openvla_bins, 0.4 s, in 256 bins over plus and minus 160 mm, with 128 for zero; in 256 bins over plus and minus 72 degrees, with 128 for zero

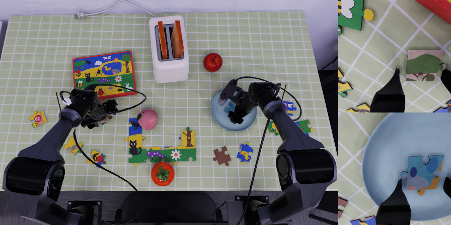R 268 -5 863, -1 26 97, 60 -77 21, 70. L -251 20 859, -1 27 96, 80 -57 16, 70. Camera 848, 0 -25 -97

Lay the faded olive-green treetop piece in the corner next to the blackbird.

128 128 128 128 128 127 104 128 127 127 128 128 128 105
